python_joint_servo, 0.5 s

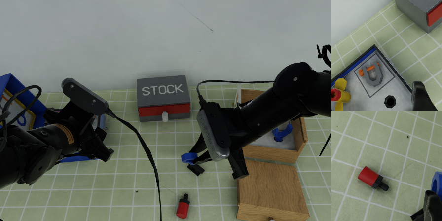R joints 26 107 -72 49 51 -114, 320 -7 123, 1 64 -77, 94 25 22, 13. L joints -14 86 -42 21 1 4, 384 199 136, 72 -17 -67, -49 -81 -33, 32. Camera 24 42 581, 67 2 -74, -1 -100 -4
right.servo_j([0.451, 1.874, -1.253, 0.854, 0.883, -1.993])
right.gripper.move(0.013)
left.servo_j([-0.253, 1.504, -0.733, 0.366, 0.012, 0.066])
left.gripper.move(0.032)

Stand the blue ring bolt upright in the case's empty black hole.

right.gripper.move(0.009)
left.servo_j([-0.183, 1.653, -0.665, 1.204, -0.684, -0.291])
left.gripper.move(0.027)
